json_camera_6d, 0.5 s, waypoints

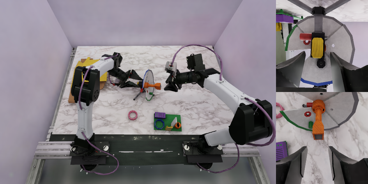R 159 -40 802, -79 9 61, 27 -84 47, 45. L 3 -54 872, 76 49 43, 28 -84 47, 50. Camera 848, 0 -48 -88
{"right": {"position": [0.159, -0.040, 0.802], "rotation": [-0.555, -0.530, -0.641, 0.266, -0.843, 0.468], "gripper": 0.045}, "left": {"position": [0.003, -0.054, 0.872], "rotation": [-0.592, 0.232, 0.772, 0.281, -0.838, 0.467], "gripper": 0.050}}

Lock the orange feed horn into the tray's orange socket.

{"right": {"position": [0.130, -0.034, 0.831], "rotation": [-0.569, -0.523, -0.635, 0.267, -0.848, 0.459], "gripper": 0.046}, "left": {"position": [0.019, -0.047, 0.879], "rotation": [-0.595, 0.220, 0.773, 0.265, -0.855, 0.447], "gripper": 0.050}}
